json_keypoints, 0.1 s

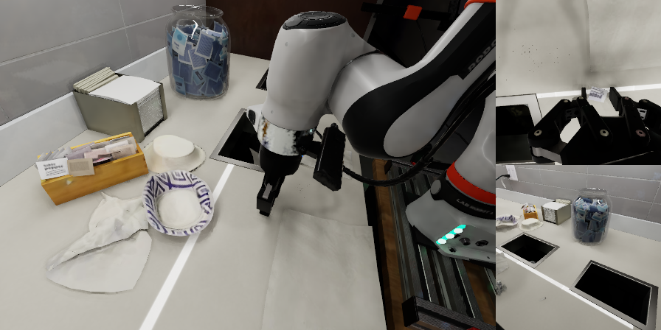R 402 177 11, 0 0 -100, 2 100 0, 42. Camera 368 510 402, 19 -73 -66, -94 -34 10
{"arm": {"points": [401.5, 177.1, 131.1, 400.9, 145.9, 11.1, 402.2, 208.4, 11.2]}}

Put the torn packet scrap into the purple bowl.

{"arm": {"points": [400.6, 175.7, 132.9, 400.1, 164.8, 12.9, 400.6, 186.4, 12.8]}}
